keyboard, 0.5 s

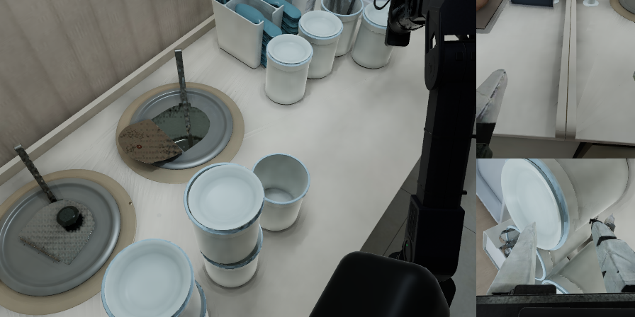R 359 571 752, 9 72 68, -8 69 -72, 44. L -170 549 -257, -80 20 56, 58 0 82, 101. Camera 716, 0 83 55, 100 0 0

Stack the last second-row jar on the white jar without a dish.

R> d1 f6 w5 x44
